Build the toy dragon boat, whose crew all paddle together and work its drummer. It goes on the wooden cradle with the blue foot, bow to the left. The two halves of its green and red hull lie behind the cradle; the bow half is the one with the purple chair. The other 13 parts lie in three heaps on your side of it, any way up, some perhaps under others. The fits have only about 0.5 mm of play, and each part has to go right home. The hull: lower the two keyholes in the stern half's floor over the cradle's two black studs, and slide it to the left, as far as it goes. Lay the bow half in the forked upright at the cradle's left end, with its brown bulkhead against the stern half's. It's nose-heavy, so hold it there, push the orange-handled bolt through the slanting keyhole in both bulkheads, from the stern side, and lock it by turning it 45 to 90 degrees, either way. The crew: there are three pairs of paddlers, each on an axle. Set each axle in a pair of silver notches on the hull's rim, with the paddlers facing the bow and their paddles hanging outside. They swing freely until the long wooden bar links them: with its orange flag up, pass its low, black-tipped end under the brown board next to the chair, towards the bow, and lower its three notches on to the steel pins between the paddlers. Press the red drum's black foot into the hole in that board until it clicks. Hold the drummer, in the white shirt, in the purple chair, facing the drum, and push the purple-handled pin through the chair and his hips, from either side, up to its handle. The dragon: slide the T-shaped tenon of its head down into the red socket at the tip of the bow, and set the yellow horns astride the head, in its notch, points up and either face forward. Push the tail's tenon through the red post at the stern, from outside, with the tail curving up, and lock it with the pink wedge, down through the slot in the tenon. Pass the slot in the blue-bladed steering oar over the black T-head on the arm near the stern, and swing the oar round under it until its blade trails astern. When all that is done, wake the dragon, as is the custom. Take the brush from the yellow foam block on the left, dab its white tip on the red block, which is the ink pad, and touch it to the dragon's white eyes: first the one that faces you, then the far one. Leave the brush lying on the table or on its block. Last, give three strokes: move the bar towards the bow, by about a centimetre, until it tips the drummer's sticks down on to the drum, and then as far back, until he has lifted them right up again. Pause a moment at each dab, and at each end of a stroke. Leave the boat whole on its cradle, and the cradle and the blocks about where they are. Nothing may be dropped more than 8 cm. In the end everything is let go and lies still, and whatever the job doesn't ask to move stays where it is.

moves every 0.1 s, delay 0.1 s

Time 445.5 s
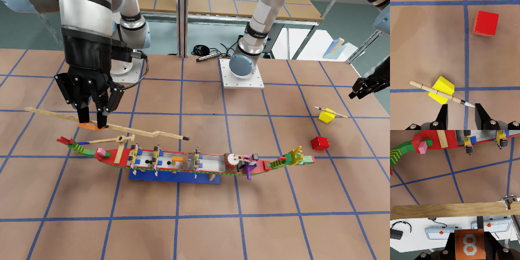C560 R448583295487578438598500481036 L679625367500600500400500498033

R545530474480493505490
R547531480479493504490
R548531487479493504490
R548531494479494503490
R546531501479494503490
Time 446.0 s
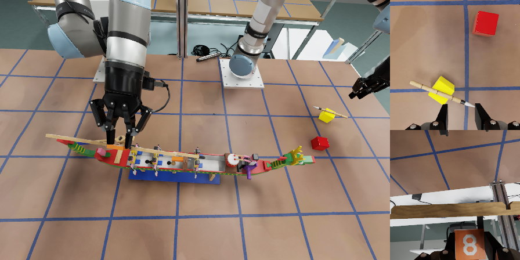C560 R462592287489563423599502488036 L679625367500600500400500498033

R544530508479495502490
R541529515480495501490
R537527521480496501490
R532524525482496500490
R528522528483497500490
